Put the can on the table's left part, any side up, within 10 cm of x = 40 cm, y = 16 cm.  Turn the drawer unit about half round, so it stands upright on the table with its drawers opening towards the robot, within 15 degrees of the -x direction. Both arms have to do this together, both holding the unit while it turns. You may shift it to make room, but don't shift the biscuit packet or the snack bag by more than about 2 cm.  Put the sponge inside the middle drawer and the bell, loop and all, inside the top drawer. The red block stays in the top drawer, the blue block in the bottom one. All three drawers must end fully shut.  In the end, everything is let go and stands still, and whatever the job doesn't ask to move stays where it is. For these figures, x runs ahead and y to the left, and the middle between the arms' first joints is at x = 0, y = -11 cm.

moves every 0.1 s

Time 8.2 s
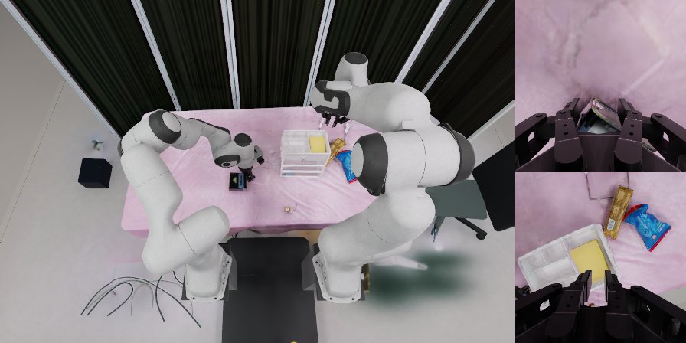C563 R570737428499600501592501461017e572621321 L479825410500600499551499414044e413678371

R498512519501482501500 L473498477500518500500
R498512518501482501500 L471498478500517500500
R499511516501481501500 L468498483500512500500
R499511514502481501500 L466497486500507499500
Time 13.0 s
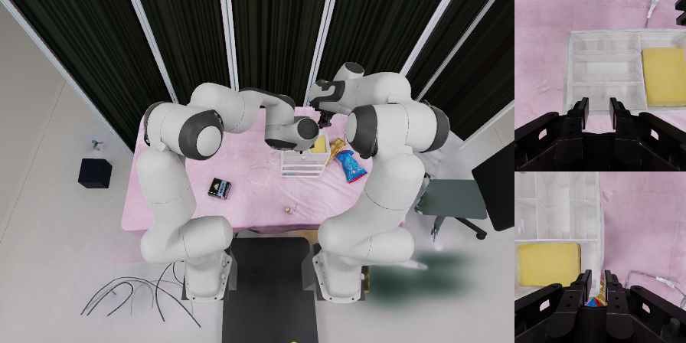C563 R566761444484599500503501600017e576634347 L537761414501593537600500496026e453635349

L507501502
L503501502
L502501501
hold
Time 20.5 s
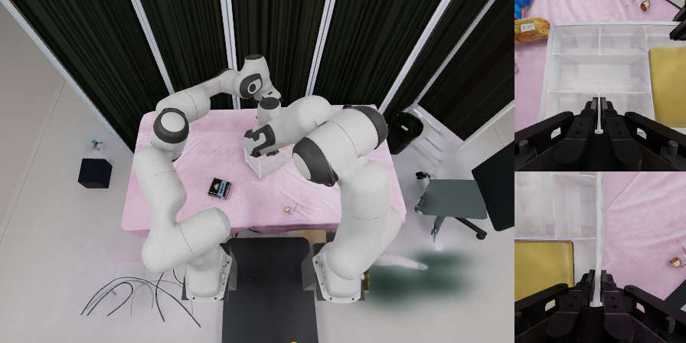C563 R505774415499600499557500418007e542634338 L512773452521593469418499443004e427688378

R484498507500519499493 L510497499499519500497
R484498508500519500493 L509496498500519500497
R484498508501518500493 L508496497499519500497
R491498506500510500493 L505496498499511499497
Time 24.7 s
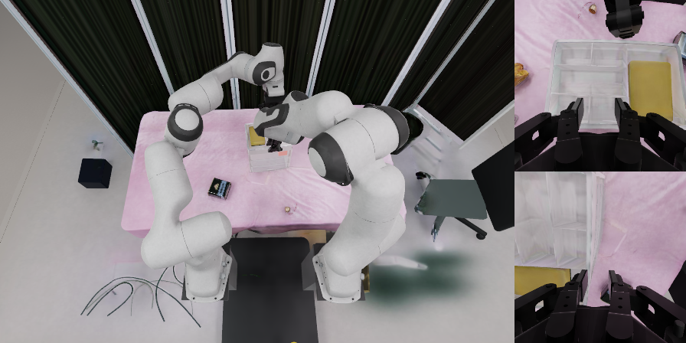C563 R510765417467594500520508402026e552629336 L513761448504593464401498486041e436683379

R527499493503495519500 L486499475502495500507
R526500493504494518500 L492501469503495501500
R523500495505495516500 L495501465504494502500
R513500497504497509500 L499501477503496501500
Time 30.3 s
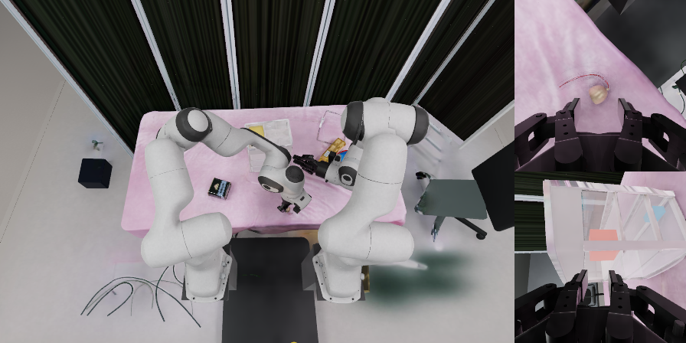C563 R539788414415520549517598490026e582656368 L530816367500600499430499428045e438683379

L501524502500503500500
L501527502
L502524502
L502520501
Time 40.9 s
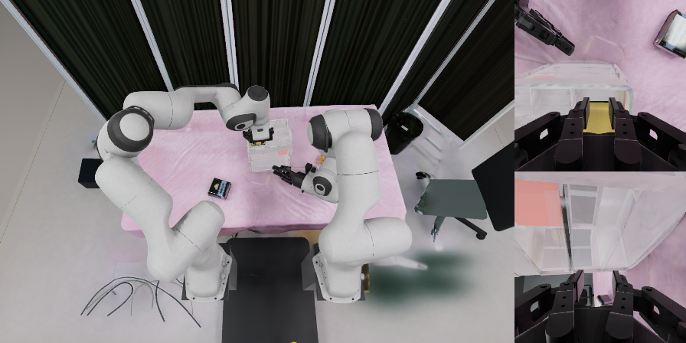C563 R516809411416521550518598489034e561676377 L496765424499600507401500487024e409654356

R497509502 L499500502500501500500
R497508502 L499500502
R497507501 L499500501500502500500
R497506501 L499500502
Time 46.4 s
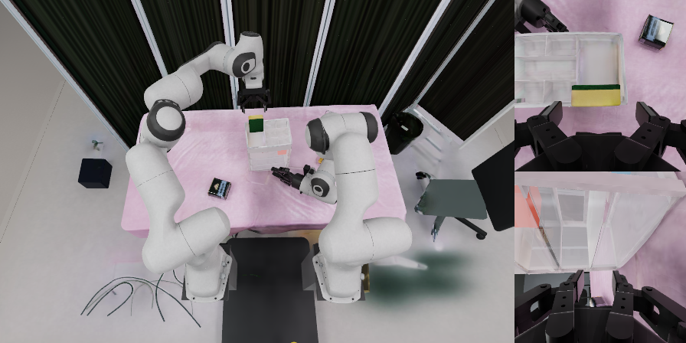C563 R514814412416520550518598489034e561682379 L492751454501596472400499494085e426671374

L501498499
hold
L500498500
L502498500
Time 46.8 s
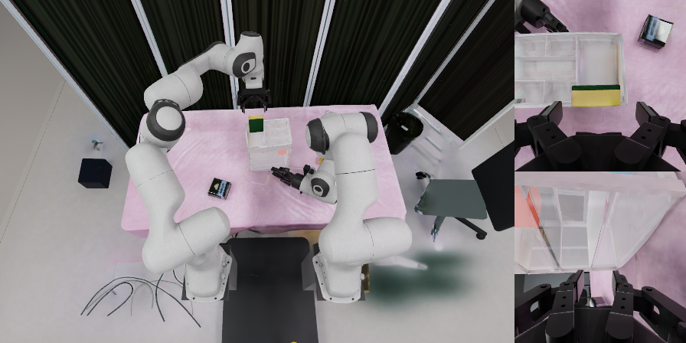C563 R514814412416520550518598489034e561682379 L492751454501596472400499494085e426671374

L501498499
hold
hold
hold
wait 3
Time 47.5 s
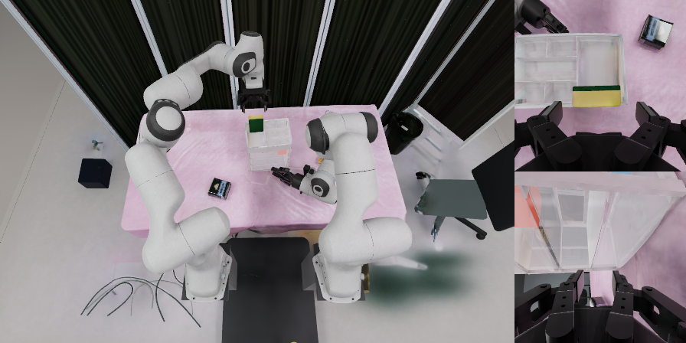C563 R514814412416520550518598489034e561682379 L492751454501596472400499494085e425671373

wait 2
L501505499
L501509498
R498500504500500500492 L501517496500499500500
R495500507500501500492 L501521495501498500500
R492500511500501500495 L501523494
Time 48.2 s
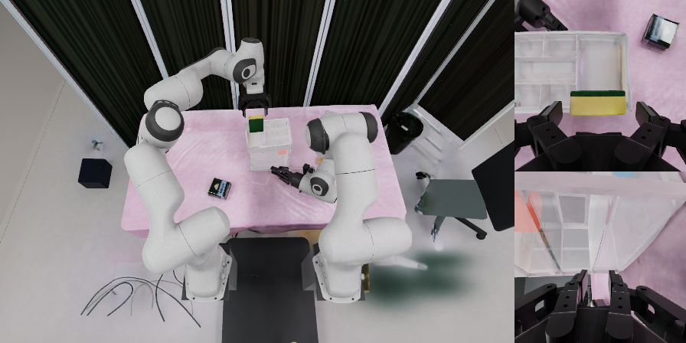C563 R513814414416520551517598490026e561682379 L493757452501596472400499492085e424672374

R491501512 L501521494500499500500
R491501513 L501514497
R492501513499501499500 L501509500
R494501508 L500503501501500500460
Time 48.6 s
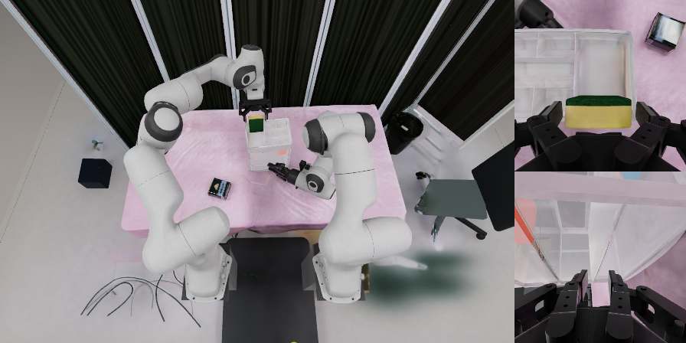C563 R510814419416520551517598489026e559682379 L493762450502596472400500491084e423674374

R496500505 L500501501501499500460
R499499503 L499501501501500500460
L499501500500500500460
R500500500500500500475 L500492500500500500460
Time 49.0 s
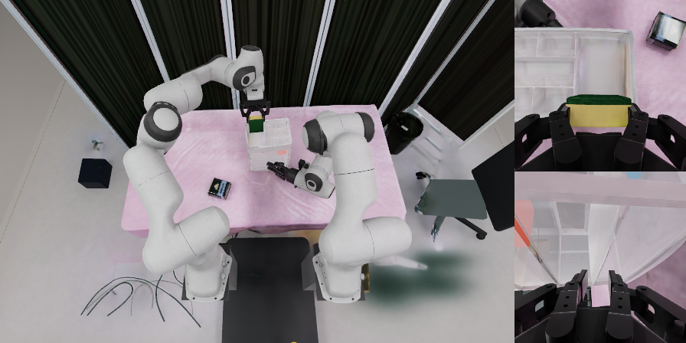C563 R509814420417521551517598489023e558682379 L493763450503596472400500490054e422673373

R500500500500500500475 L500483500500500500460
R500500498500500500479 L501471494502500501460
R501503496500500499485 L502467487504500501460
R501502496500500499486 L502477487504501501490
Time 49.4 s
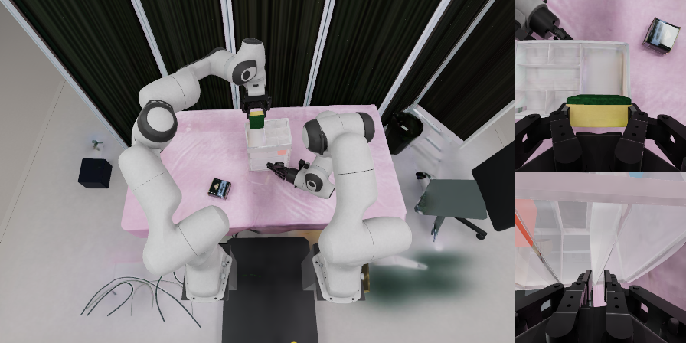C563 R509814420416520551516598489015e559682379 L494751448501597476400499491054e420667370

R501502488500500499486 L502489479506500500490
R502502481 L504497473509500500490
R502502479 L505497470509500501490
R502502481 L503497470510500501490
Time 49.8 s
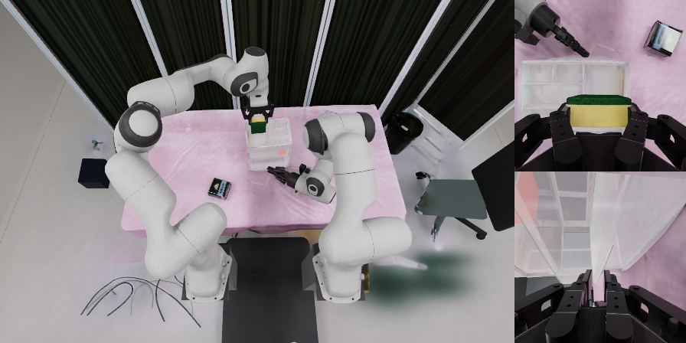C563 R510814413416519551516598489014e559682379 L496749437500599486400499491054e413659362

R502502482 L504500473511500501490
R502502479 L506504465512500500490
R502502485 L502502476507500501490
R502502486 L502500480508500500490
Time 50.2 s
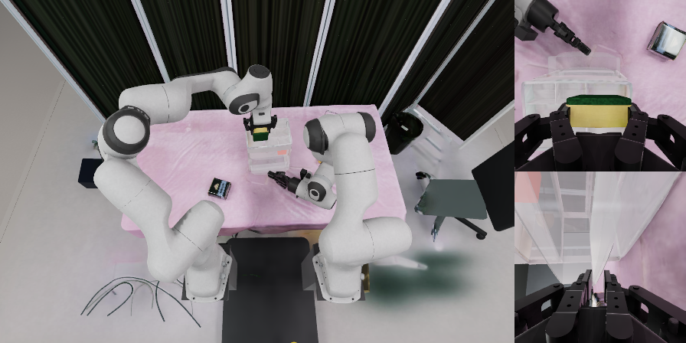C563 R510814408417519552516598489014e559682379 L498750426500600498400499491054e409652355

R502502484 L504500478510500501490
R502502477 L507503463512500501490
R502502485 L503501475508500501490
R502502487 L503502483509500500490
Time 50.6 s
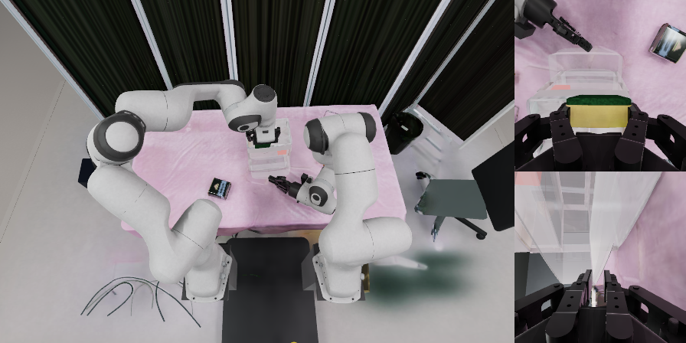C563 R511814401417519552516598489014e560682379 L501751415498599512400499490054e408645347

R502502483 L504506480511500500490
R502502479 L506509470511500501490
R502502483e491502499 L505514474512500501490
R501502490e489501499 L505518484513500501490
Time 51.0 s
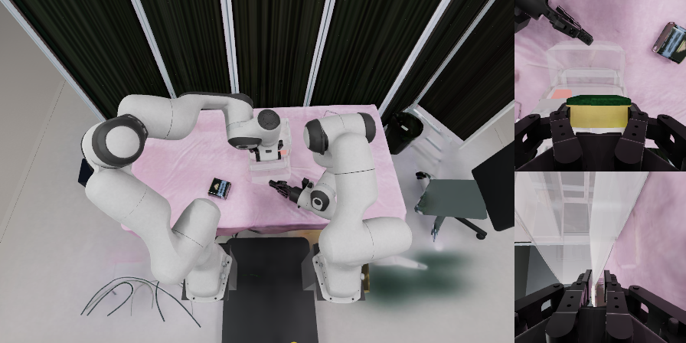C563 R511814395417519552516598489014e559683379 L503755404496596527401499490054e411640343

R501502494 L504518487510500500490
R501502496 L505522491508500501490
R501502498 L504525502510500500490
R501502498 L504530498509501500490
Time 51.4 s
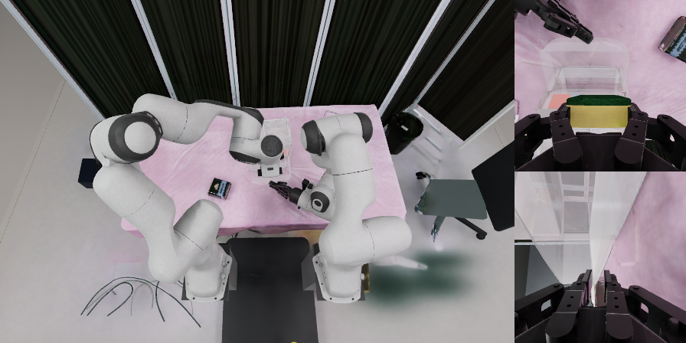C563 R511814394417520552516598489014e557683379 L504766400495592539401499490054e419638345

R501502498e491500498 L505530498508501500490
R501502499e489500498 L503525506507500500490
L503525507506500500490
L504520504505500500490
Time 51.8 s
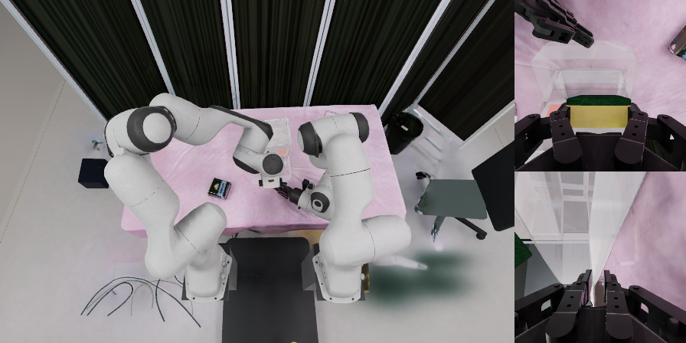C563 R512814394416520551517598489014e555683378 L505776400494588546401499490054e423642353

L503515505505500500490
L503508504
L503507503
Re491500498 L502506505502500500490
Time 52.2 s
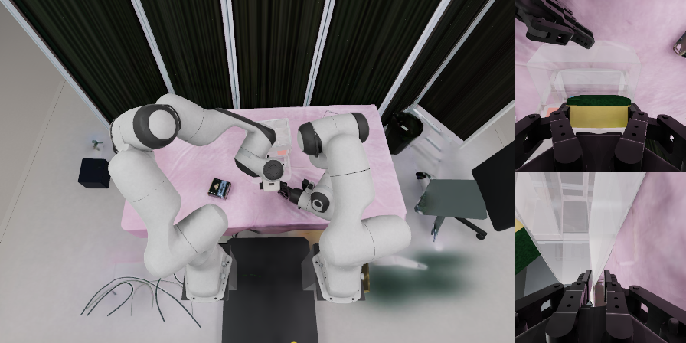C563 R512814394416520551517598489015e554683378 L505780400494587549401499490054e425645357

Re489500498 L502509504
L503508502503500501490
L503507503
L503507504503501500490
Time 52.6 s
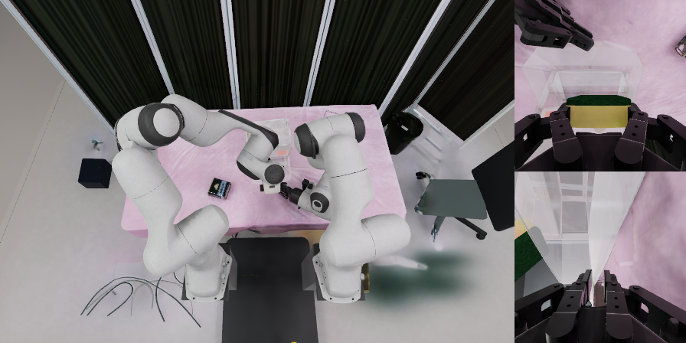C563 R512814394417520551517598489015e552683378 L505784400493586551401498490054e426648359

L502506503
L501503504
L502500503
L503499503
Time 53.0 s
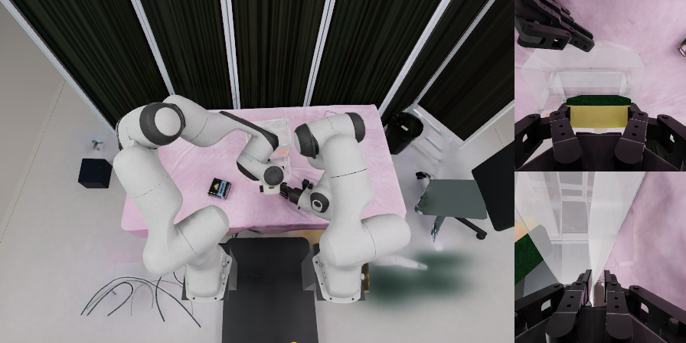C563 R512814394417520551517598489015e552683378 L505785400494585552400499490054e426649361

L502500502
L502500503
L501500503
L502499503
L502499503
L502499502
L502500502
L502500502
L502500502
L501499503
L501506504502500500490
L501513504
L502525505504500500490
L502531508506500500490
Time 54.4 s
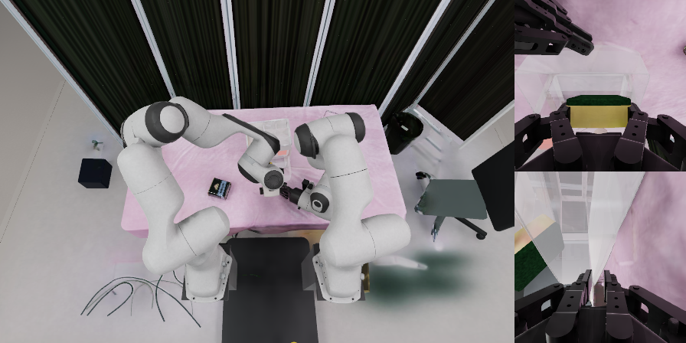C563 R512814394417520551517598489015e552683378 L505791402494583555401499490054e428654365

L501528512509500501490
Re493500498 L501522513509500501490
Re492500498 L501514516511500500490
L501513515512500500490
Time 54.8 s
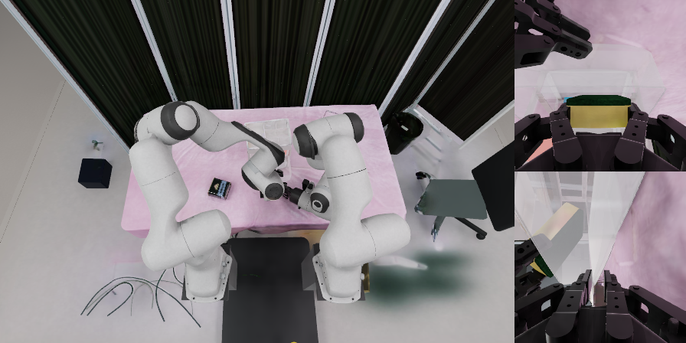C563 R512814394417520551517598489015e551683377 L505800407492575566401499490054e432663371

L500512512510500501490
L502510510508500501490
L502504507504501500524
L501501504502501500524
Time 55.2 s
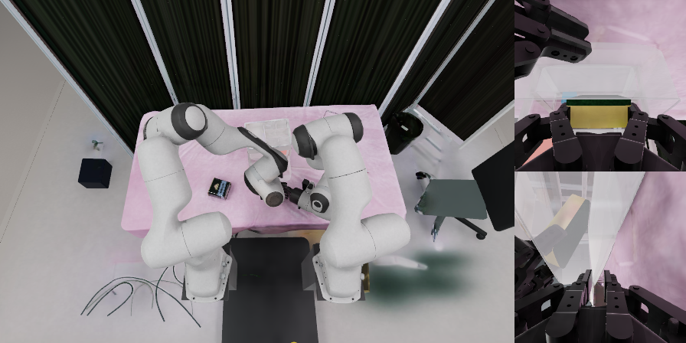C563 R512814394417520551517598489015e550683377 L505803409492569572401498490057e436667374

L500499501500500499524
L500499502501500500518
L501498502501500500510
Re493500498 L501497501
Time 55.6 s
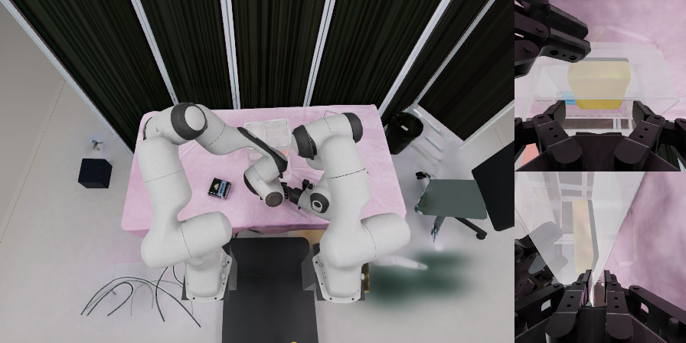C563 R512814394417520551517598489015e550683377 L505803409492568572401499490078e436666374

Re492500498 L501484496
L501471491
R499500502 L500463489
R499500504 L500465490499500500500
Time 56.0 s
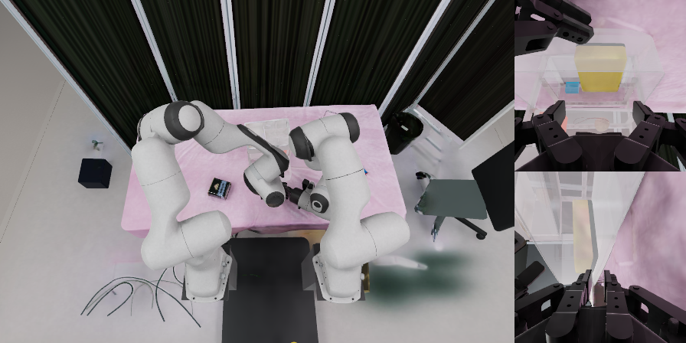C563 R512814394417521551517598489015e548683376 L505793406492568573401499490078e435658369

R498500517 L498475494497500500500
R497500530 L497480496496500500500
R496500539 L497486499496500500500
R497500538 L498489500496500500500
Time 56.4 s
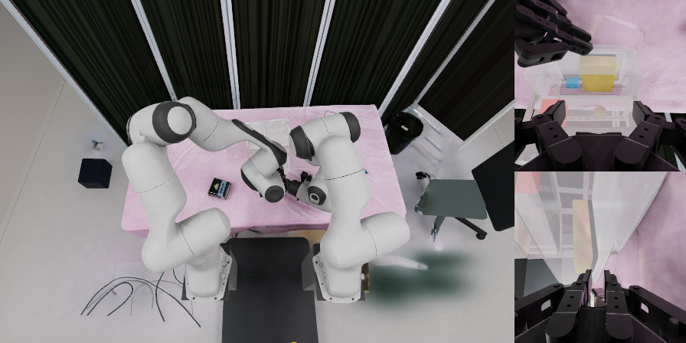C563 R511814406417520551517598489015e548682376 L504785404492572569401499490078e432650363

R498501521 L499494501
R498501521 L498494501497500500500
R498501525 L498492500496501500500
R498502528 L497489501495501500500
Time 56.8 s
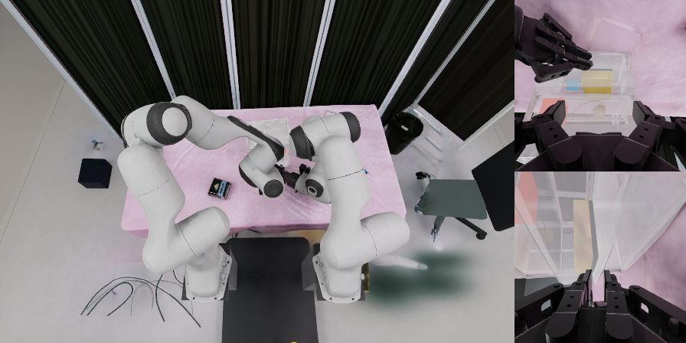C563 R509814416417520552517598489015e548682376 L504783404493575565401499490078e430647360

R498502519 L496488502495500500500
R499502507 L498490500495500500500
R499502506 L499490500496500500500
R499502506 L497490501496500500500
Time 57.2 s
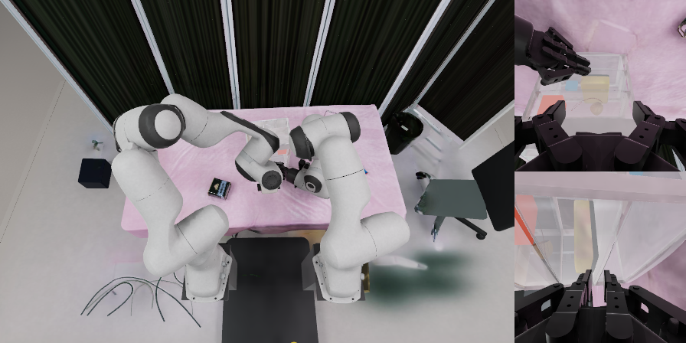C563 R509814420417520552517598489015e548682376 L502779404493580560401499490078e427643356

R499502503 L497490500496500500500
R499502501500500499520 L497489501495500500500
R499502501500500499520 L497489501495501500500
R499502501500500499519 L497490501495501500500
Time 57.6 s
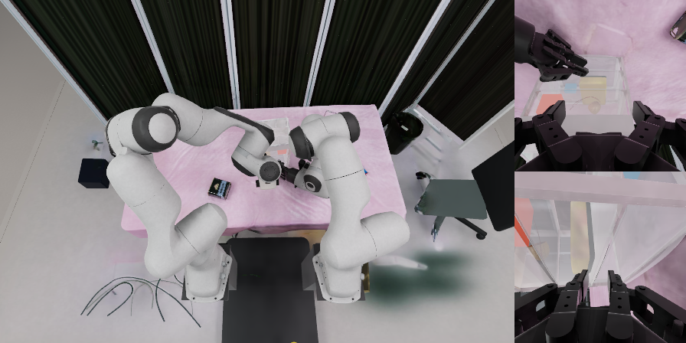C563 R509815420417522552519598488029e547682376 L501776404494584554401499490078e426640351

R498498501500499501510 L497490501496500499500
R501496497 L498490500496500500500
R506497492 L498489500496500500500
R512496485 L497490500495500500500
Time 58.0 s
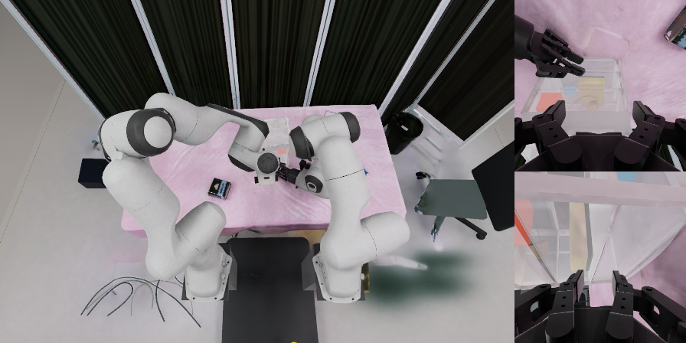C563 R511815419417522551519597488034e548682376 L500772404494587549401499490078e424637347

R515495481 L497490501495501500500
R509495488 L498494501
R506490493 L499494501
R505486496 L500495500499500500500
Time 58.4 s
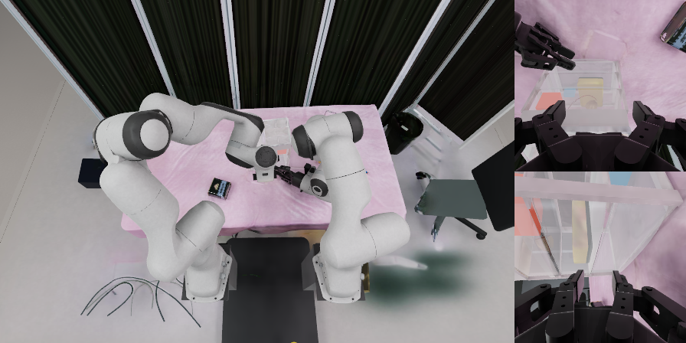C563 R516814414417522551518598488034e550682377 L499770403495589546400499490078e423636345

R508485493 L499494500498500500500
R508487494 L499495501
R503491495 L500496501499500500500
R502492497 L500497501
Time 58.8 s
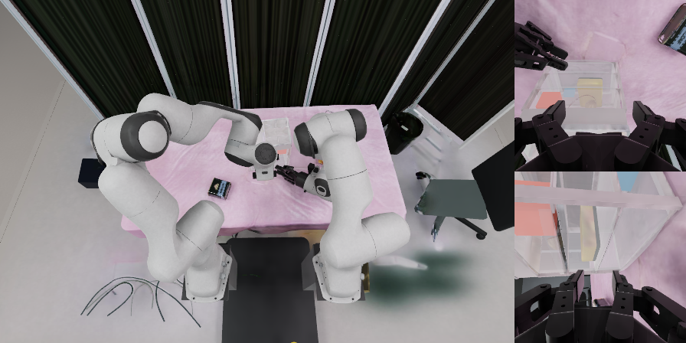C563 R519810412417522551519598488034e551678376 L499769403495590544401499490078e423635343

R502491497 L500497501499500500500
R503491497 L499497501
R503490497 L500496501498501500500
R502492497 L500497501
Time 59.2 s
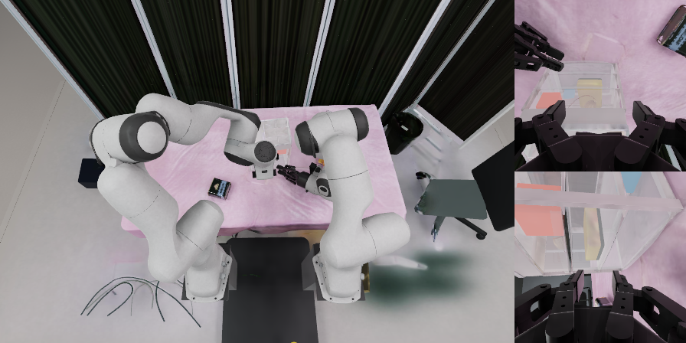C563 R521808412417522551519598488034e552676376 L499768403495591542400499490078e422635343

R501494498 L500498501
R499496498 L500498502
R498496499
R498496499
R498497499
R498497499
R498497499
R498497499
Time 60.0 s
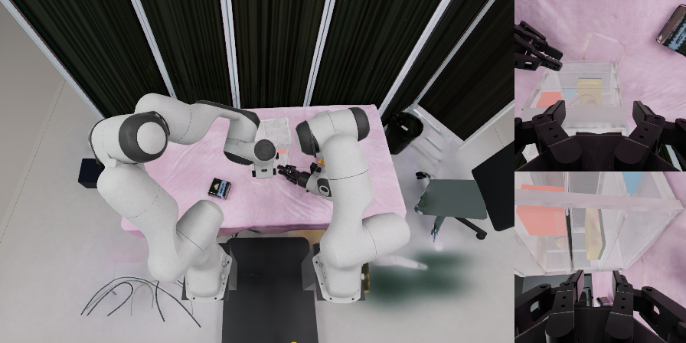C563 R522807411417522551518598488034e552676376 L499767404495591542400499490078e422634342

R498497499
R499498500
R499498500
hold
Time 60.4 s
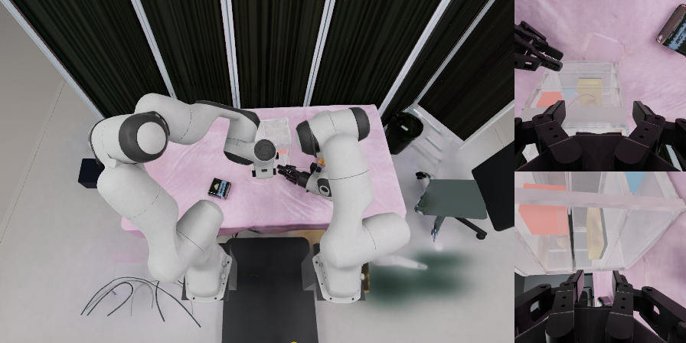C563 R521807411417521551518598489034e552676376 L499767404495591542400499490078e422634342

hold
hold
hold
hold
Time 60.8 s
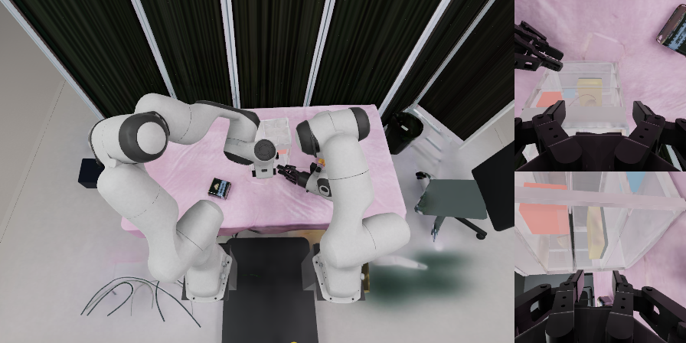C563 R521807411417521551518598489034e552675376 L499767404495591542400499490078e422634342

hold
hold
hold
hold
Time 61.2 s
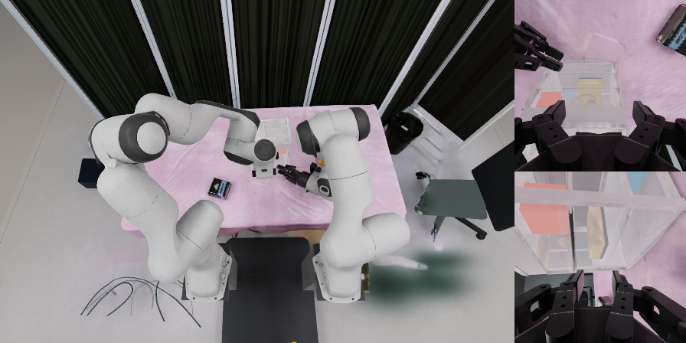C563 R521807411417521551518598489034e552675376 L499767404495591542400499490078e422634342

hold
hold
hold
hold
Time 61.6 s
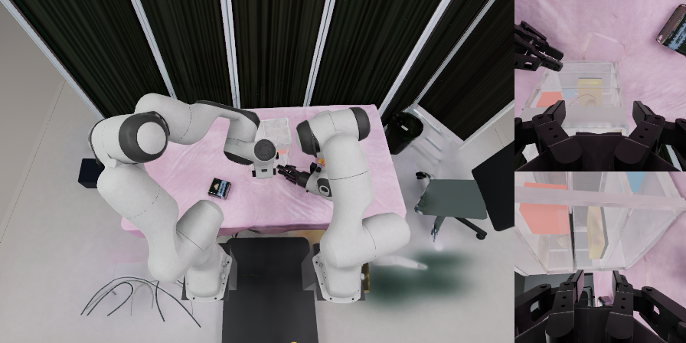C563 R521807411417521551518598489034e552675376 L499767404495591542400499490078e422634342

done
